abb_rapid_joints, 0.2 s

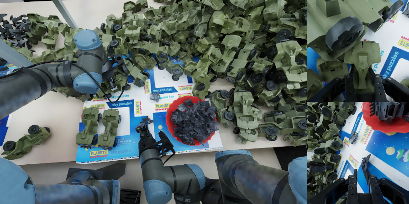R joints 7 -105 -154 4 41 142, 295 55 50, 74 22 -64, -48 -50 -72, 24. L joints -83 -103 -119 -47 92 65, 500 239 52, 1 0 -100, -85 -52 0, 41. Camera 188 2 683, 34 2 -94, 7 -100 0
T_ROB_R: MoveAbsJ [6.8,-105.3,-154.1,3.8,41.1,142.4], vmax, fine, tool0;
T_ROB_R: g_MoveTo 24.3;
T_ROB_L: MoveAbsJ [-82.7,-103.1,-119.3,-46.9,91.7,65.4], vmax, fine, tool0;
T_ROB_L: g_MoveTo 41.2;

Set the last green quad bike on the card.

T_ROB_R: MoveAbsJ [11.4,-103.1,-156.1,-2.1,40.1,149.4], vmax, fine, tool0;
T_ROB_L: MoveAbsJ [-82.7,-103.1,-119.4,-46.7,91.7,65.4], vmax, fine, tool0;
T_ROB_L: g_MoveTo 0.9;
